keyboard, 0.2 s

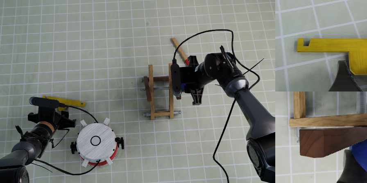R 145 986 412, -26 96 12, -7 -14 99, 20. L -251 1053 358, 11 72 69, 99 0 -16, 39. Camera 1074, 0 93 37, 100 0 0

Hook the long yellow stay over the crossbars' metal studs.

R> x20 L> d1 f6 w3
